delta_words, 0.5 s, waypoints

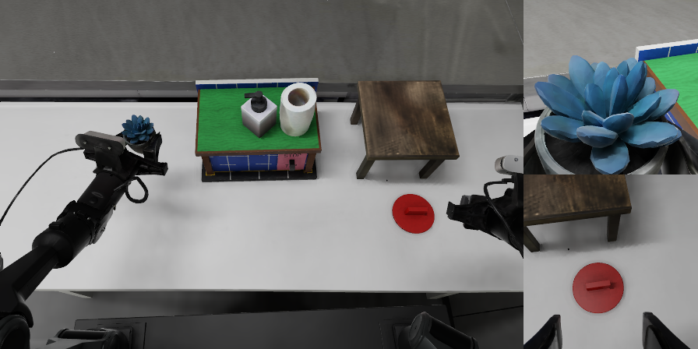R 358 567 206, 9 80 59, 99 0 -15, 45. L -243 647 381, 21 32 92, 97 0 -23, 59. Camera 849, 0 91 42, 100 0 0

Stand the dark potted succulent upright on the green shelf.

R right 0 tipaway 0 open 1 L right 127 up 16 away 45 tipnear 2 cw 13 close 41
